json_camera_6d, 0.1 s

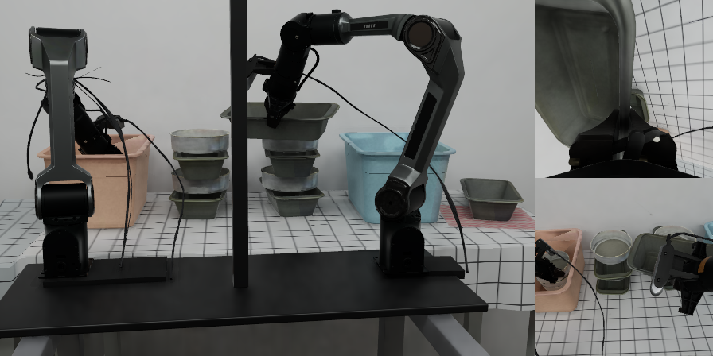R 12 -125 1301, -22 69 69, -26 64 -72, 9. L -362 -13 1460, 41 70 58, -75 -10 66, 6. Camera 414, 0 -98 -22
{"right": {"position": [0.012, -0.125, 1.301], "rotation": [0.941, 0.338, -0.031, -0.255, 0.644, -0.722], "gripper": 0.009}, "left": {"position": [-0.362, -0.013, 1.460], "rotation": [-0.518, 0.706, -0.484, -0.748, -0.100, 0.656], "gripper": 0.006}}

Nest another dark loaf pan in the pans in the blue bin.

{"right": {"position": [0.029, -0.160, 1.331], "rotation": [0.883, 0.427, -0.197, -0.444, 0.621, -0.646], "gripper": 0.000}, "left": {"position": [-0.359, -0.011, 1.462], "rotation": [-0.549, 0.705, -0.450, -0.743, -0.164, 0.649], "gripper": 0.000}}
